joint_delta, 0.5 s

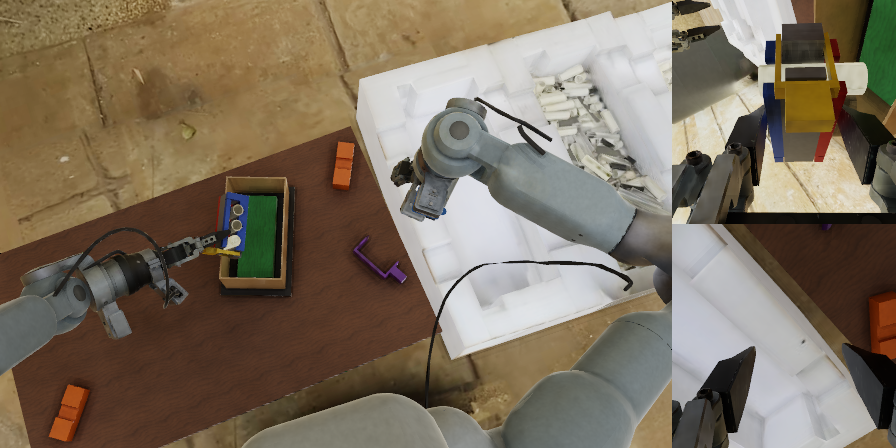R joints -6 30 -35 105 -23 12 -81, 459 -265 331, 16 4 -99, 57 81 13, 58. L joints 140 44 -53 -91 40 -6 -44, 472 96 347, 25 -88 -40, 26 46 -85, 44. Camera 98 -5 1447, 29 -9 -95, -29 -96 0

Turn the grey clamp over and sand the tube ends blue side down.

R578566452520533455473499 L574533446537477487443456
